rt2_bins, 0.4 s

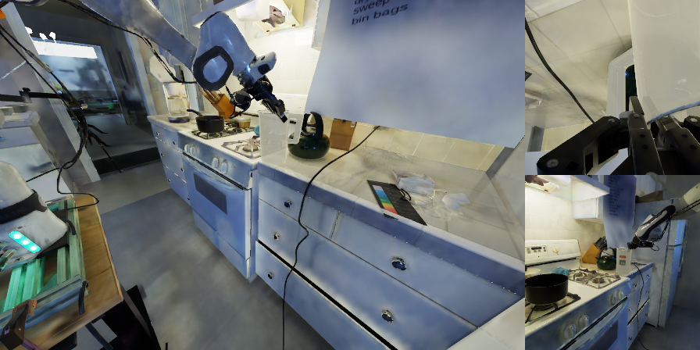R 730 -306 197, 63 -26 -73, 38 93 0, 8. Camera 207 -698 310, 64 60 -48, 69 -72 2

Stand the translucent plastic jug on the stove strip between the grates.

0 143 167 146 128 128 139 255
